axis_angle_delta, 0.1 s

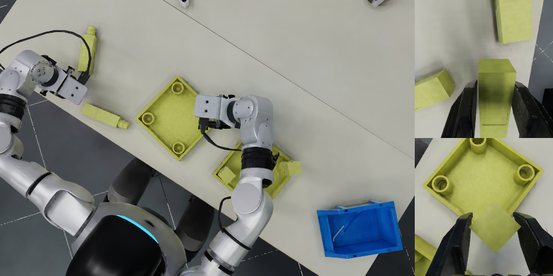R 317 36 114, -27 51 -82, 88 47 -1, 42. L 180 365 51, -2 -19 -98, -100 -5 3, 31. Camera 228 -22 1043, 4 3 -100, 55 -83 0

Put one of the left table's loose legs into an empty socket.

right position: -0.1 0.0 -0.4; rotation: -0.92 0.34 -0.19 0.4; gripper: 0.0
left position: 1.0 -3.1 1.9; rotation: -0.98 -0.18 -0.06 7.6; gripper: 0.0
